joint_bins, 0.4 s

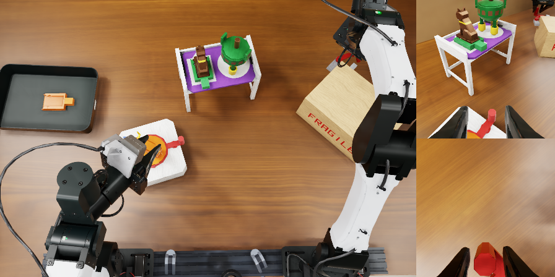R joints -8 130 112 -46 17 31, 533 -366 110, 37 -34 -87, -68 -73 -1, 29. L joints -4 30 18 -7 30 11, 239 140 200, 76 -58 -30, -61 -80 -1, 31. Camera 29 22 903, 30 0 -95, -1 -100 0

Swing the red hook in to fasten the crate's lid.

129 127 127 124 138 139 67 128 128 128 128 128 128 80
